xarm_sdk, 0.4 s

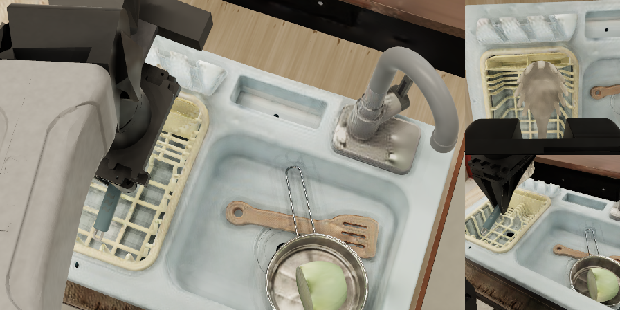R 210 73 126, 17 1 -99, -4 -100 -2, 11. Camera 53 -97 767, 32 12 -94, 34 -94 0
arm.set_servo_cartesian([210.0, 73.0, 126.4, -179.0, -9.7, -2.4])
arm.set_gripper_position(121)

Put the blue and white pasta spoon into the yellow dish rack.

arm.set_servo_cartesian([219.8, 69.0, 126.4, -179.9, -12.2, -4.0])
arm.set_gripper_position(0)
